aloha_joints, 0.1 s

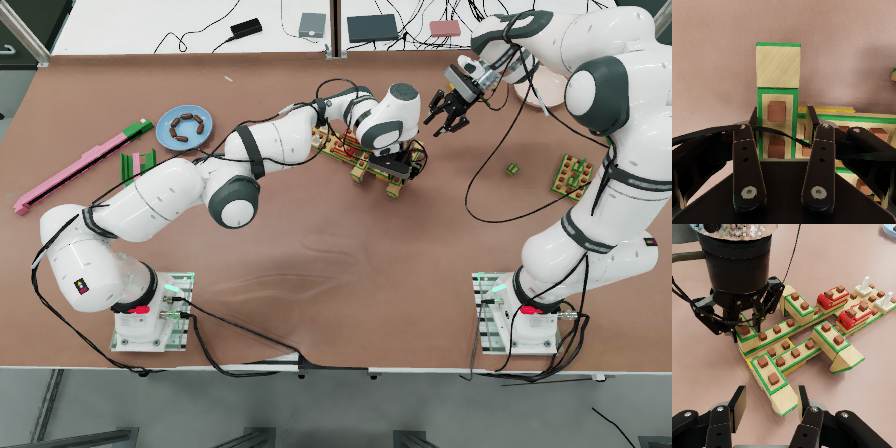R joints 5 20 2 -116 43 112 -137, 494 -303 146, -33 62 -71, 88 47 1, 51. L joints -54 77 -22 -29 16 107 143, 370 -199 52, -8 -7 -99, 46 88 -10, 44. Camera -268 -27 1087, 42 2 -91, 0 -100 -2
[-0.937, 1.338, -0.386, -0.514, 0.280, 1.862, 2.496, 0.49, 0.086, 0.355, 0.036, -2.032, 0.753, 1.961, -2.399, 0.58]

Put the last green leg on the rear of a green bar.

[-0.934, 1.298, -0.391, -0.562, 0.280, 1.863, 2.490, 0.49, 0.068, 0.373, 0.013, -1.947, 0.691, 1.874, -2.359, 1.00]
